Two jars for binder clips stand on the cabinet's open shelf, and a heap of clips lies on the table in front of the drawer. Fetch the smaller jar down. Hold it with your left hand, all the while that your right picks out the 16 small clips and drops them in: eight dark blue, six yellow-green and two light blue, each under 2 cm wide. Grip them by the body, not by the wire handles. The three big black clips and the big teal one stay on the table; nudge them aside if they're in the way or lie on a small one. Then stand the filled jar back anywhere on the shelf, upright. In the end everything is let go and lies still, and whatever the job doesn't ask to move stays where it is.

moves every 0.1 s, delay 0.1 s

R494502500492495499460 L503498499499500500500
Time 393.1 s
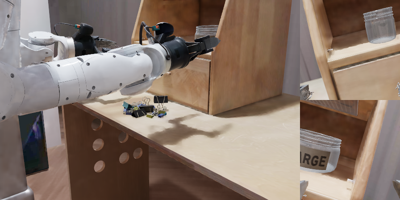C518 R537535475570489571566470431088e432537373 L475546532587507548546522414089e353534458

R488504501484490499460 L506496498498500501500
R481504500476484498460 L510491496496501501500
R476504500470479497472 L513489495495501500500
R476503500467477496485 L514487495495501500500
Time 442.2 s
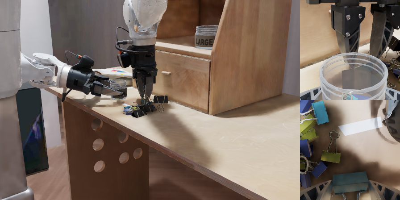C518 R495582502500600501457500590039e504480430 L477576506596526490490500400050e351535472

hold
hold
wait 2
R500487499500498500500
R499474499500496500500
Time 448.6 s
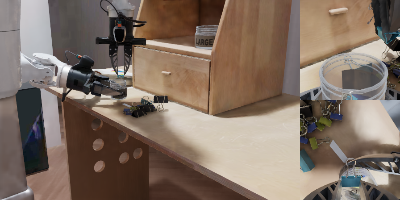C518 R475563504499600500400499508017e491446441 L477576506596526490490500400050e351535472

R497505520500520499500e482504518
R498508512500511499500
R501508504500503499500
R501505501
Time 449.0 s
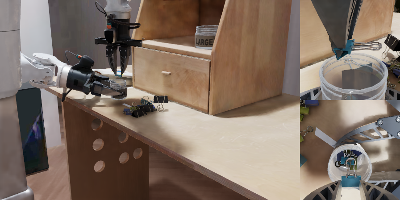C518 R474565509499600500403499526017e486448447 L477576506596526490490500400050e351535472

hold
hold
hold
hold
R500497499500500500514
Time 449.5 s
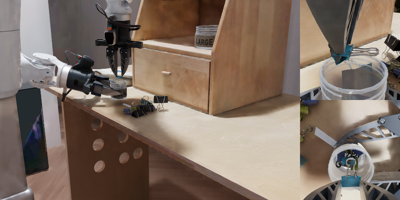C518 R474566509499600500404499526017e487448446 L477576506596526490490500400050e351535472

R502494498500500499510
R511497479500503499505
R518501461500505499500
R520513454499507498500
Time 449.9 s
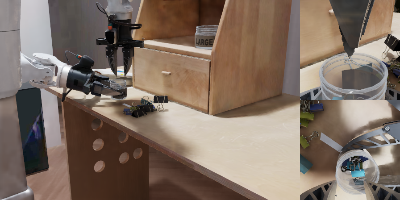C518 R478565502500600501405500530027e489446443 L477576506596526490490500400050e351535472

R517523457498507498500
R514525463498506499500e518510485
R511522470499505499500e517512486
R505516481499503500500
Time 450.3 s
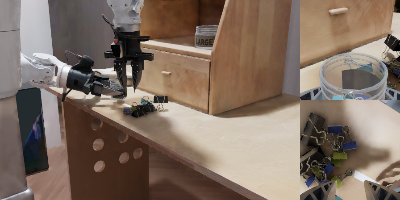C518 R485574488503600500408503539027e496446437 L477576506596526490490500400050e351535472

R502512489
R501506497
R500502499
hold
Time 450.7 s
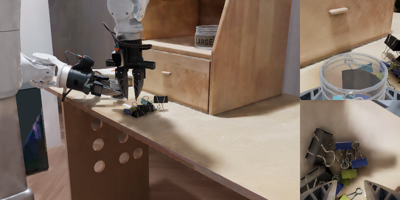C518 R485577485503600498408503539027e497449436 L477576506596526490490500400050e351535472

hold
R500503500499501496500
R500506501497500493500
R498507500497499495500
R500507501499500497500
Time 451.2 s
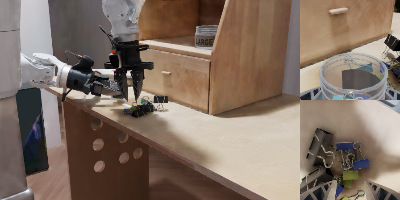C518 R485579485509599496409510539027e495450439 L477576506596526490490500400050e351535472

R501506500
R501506499
R502506499
R501506500
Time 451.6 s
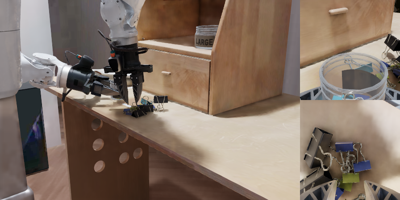C518 R486581485511599495409512539027e495452440 L477576506596526490490500400050e351535472

R500506500
R500507500
R501506499
R501503500
